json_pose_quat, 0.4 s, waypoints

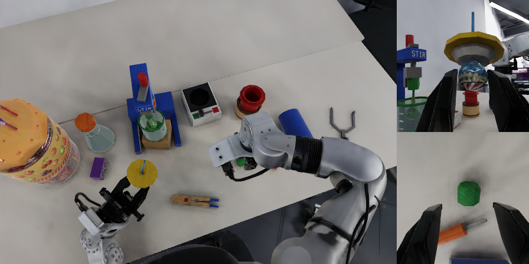R 243 -195 51, 0 1 -100, 100 -3 0, 48. L 243 46 163, 32 -74 59, -90 -43 -6, 26. Camera 90 -20 680, 37 -14 -92, -35 -94 0
{"right": {"position": [0.243, -0.195, 0.051], "rotation": [0.006, -0.716, -0.698, -0.003], "gripper": 0.048}, "left": {"position": [0.243, 0.046, 0.163], "rotation": [0.465, 0.368, -0.263, 0.761], "gripper": 0.026}}

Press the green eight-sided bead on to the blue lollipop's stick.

{"right": {"position": [0.245, -0.197, 0.015], "rotation": [0.004, -0.723, -0.690, -0.002], "gripper": 0.047}, "left": {"gripper": 0.014}}
